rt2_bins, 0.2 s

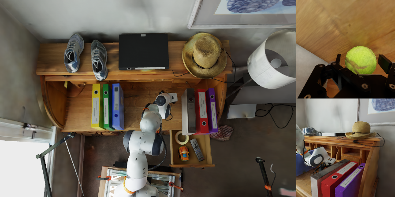R 703 -178 197, 36 -25 -90, 55 84 -1, 82. Camera 261 -41 1794, 24 3 -97, 10 -99 0

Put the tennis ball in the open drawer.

0 128 128 128 129 128 127 133
